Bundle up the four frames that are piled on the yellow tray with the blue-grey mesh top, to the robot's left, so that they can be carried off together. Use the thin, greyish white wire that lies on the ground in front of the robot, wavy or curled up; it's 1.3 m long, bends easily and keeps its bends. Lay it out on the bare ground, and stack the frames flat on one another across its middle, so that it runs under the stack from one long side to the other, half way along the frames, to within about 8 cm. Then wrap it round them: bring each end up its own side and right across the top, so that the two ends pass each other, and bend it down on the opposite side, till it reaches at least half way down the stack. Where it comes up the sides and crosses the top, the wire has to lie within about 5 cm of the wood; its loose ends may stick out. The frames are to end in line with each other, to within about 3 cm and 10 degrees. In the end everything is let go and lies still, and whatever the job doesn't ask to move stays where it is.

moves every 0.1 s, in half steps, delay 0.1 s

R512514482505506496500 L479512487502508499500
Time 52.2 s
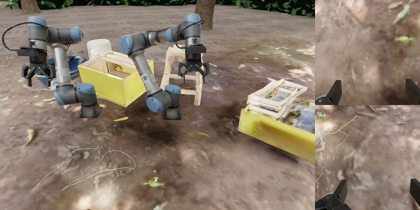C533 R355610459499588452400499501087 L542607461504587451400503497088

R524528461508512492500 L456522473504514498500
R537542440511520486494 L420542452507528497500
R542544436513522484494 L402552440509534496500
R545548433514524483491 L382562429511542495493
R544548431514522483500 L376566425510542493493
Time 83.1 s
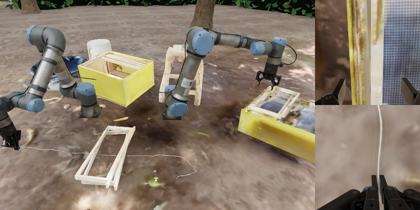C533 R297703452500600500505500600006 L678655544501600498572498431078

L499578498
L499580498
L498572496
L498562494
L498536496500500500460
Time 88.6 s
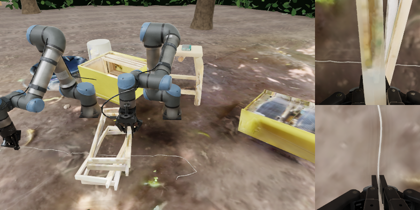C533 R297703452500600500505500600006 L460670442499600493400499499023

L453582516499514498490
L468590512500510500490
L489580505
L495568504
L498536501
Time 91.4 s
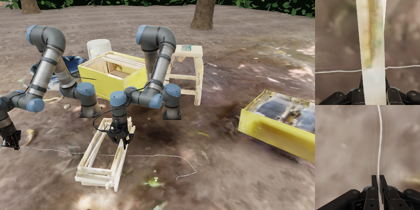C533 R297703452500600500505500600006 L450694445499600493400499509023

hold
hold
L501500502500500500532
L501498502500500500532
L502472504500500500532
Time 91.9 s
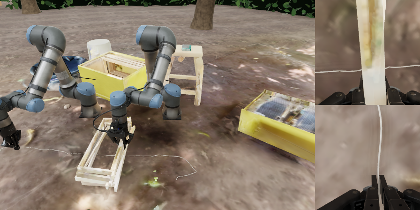C533 R297703452500600500505500600006 L450694445499600493400499509028

L502446504500500500523
L504402505498500501511
L507378506
L552384488500516500500
L595412472504530498500
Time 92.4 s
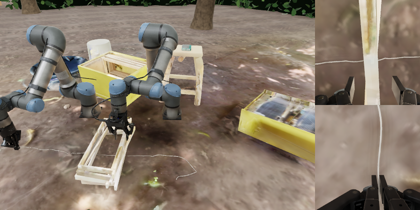C533 R297703452500600500505500600006 L451677446499600493401499510055

L636454456506542498500
L643474453506544498500
L652494449506546498500
L651496447504548498500
L652504449504548498500
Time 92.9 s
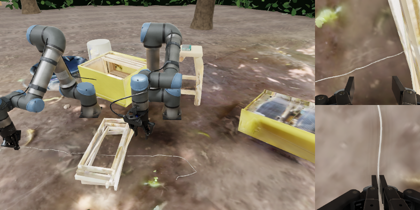C533 R297703452500600500505500600006 L481668437499600498409500542056

L650510450504548498500
L651518452502546499500
L651522452501546497500
L652530453499546498500
L650534454500546500500
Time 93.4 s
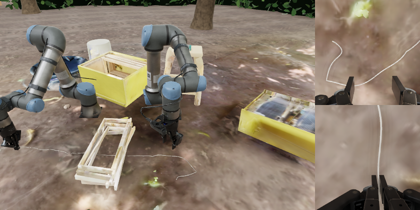C533 R297703452500600500505500600006 L516671425500600500432500573056

L640534456500542500500
L625530461500538500500
L594522470500528500500
L572518480500522500500
L536508488500510500500
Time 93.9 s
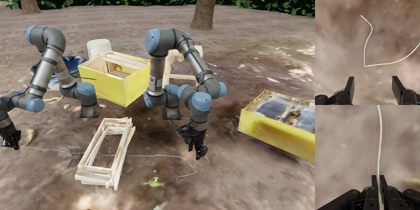C533 R297703452500600500505500600006 L543678417500600500456500590056

L515504495
hold
hold
hold
L493522494500500500489
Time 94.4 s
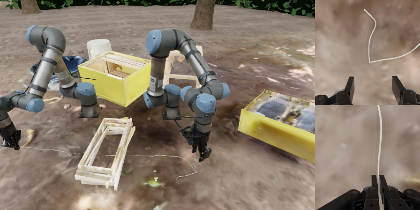C533 R297703452500600500505500600006 L546678416500600500459500591056

L485542491500500500489
L477570488500498500475
L475580487500498500486
L481582491500498500487
L487576495
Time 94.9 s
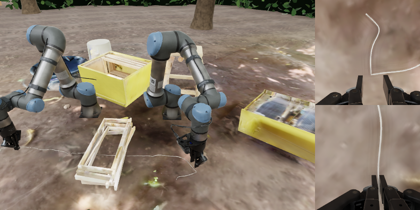C533 R297703452500600500505500600006 L543691413500600500458500591031

L496568500
L498564501
L500546500
L500532500
L500514500
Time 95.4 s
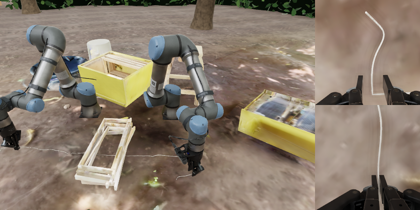C533 R297703452500600500505500600006 L542704413500600500458500591030

L499506503
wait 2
L500502500
hold
L500504500
L500506500
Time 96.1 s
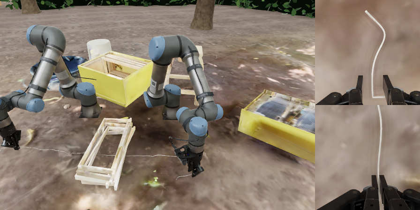C533 R297703452500600500505500600006 L542706413500600500458500591030

L500508500
L500508500
L500508500
L500506500
L500506500
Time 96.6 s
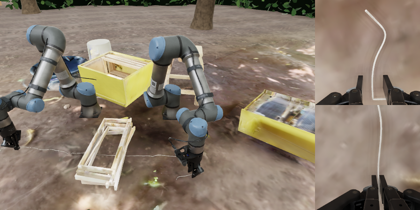C533 R297703452500600500505500600006 L542707413500600500458500591030

L500506500
L500506500
L500504500
hold
hold
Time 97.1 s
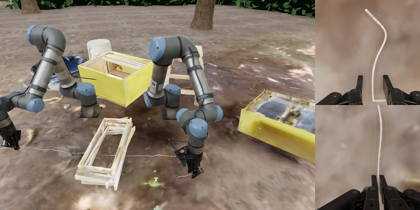C533 R297703452500600500505500600006 L542708413500600500458500591030

L500500500500500500470
L500500500500500500470
L500500500500500500471
L500498500500500500486
L500498500500500500495
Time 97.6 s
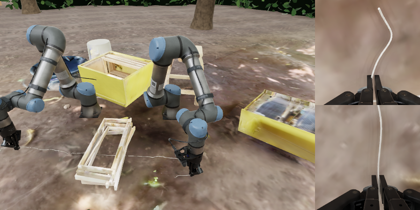C533 R297703452500600500505500600006 L542708413500600500458500591005

L500498500500500500495
L500498500500500500495
hold
L503490501500486500495
L505482502500474500495
L512478503500448500495
L518478505500436500495
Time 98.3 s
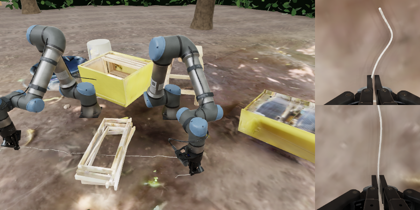C533 R297703452500600500505500600006 L542706414500600500448500586005

L526482509498418501495
L529486511498412501495
L531496515500404500495
L530502518500406500495
L532506523500406500495
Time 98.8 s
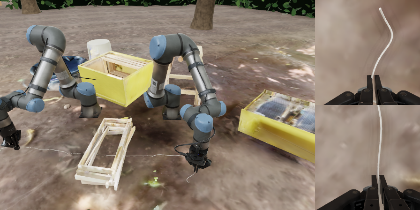C533 R297703452500600500505500600006 L548703416500600500406500535005

L534506527500406500495
L532506529500406500495
L533506531500406500495
L533504536500408500495
L532504538500406500495
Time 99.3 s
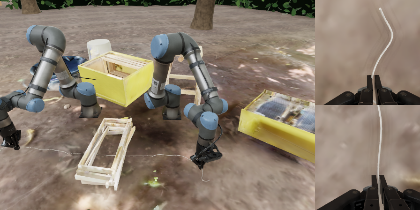C533 R297703452500600500505500600006 L555705422500600500408500462005

L527506543500406500495
L527506543500406500495
L524506546500406500495
L523506547500406500495
L517508543500418500495
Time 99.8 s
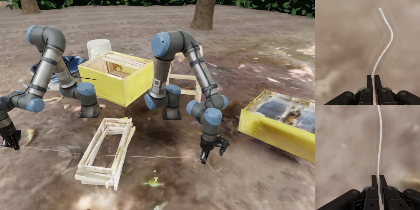C533 R297703452500600500505500600006 L561706432500600500459500409005

L513506536500432500495
L506504519499464498495
L503500507499484498495
hold
hold
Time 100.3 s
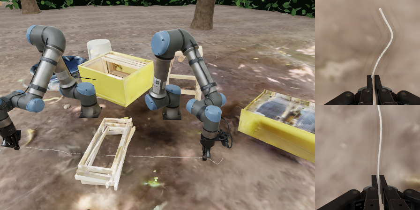C533 R297703452500600500505500600006 L562707438500600500495500400005

hold
L504500500
L506500499
L506500499
L508500499
